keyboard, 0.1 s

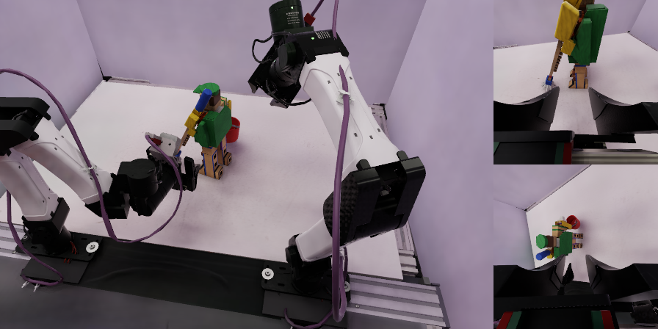R 45 402 630, -11 63 77, 83 48 -28, 46. L -156 591 593, 36 3 93, 93 3 -36, 64. Camera 727, 0 71 70, 100 0 0

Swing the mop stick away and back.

L> a1 r2
